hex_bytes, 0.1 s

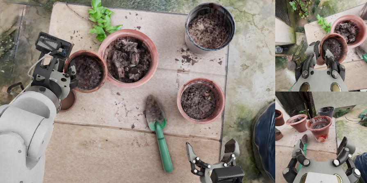R 205 777 -21, -8 11 99, 99 14 7, 120. L -163 705 171, 17 69 70, 94 11 -33, 9. Camera 891, 1 99 14, 100 -1 0

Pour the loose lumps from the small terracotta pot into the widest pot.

8008008008008008000018517DF85486E7D6838FFF
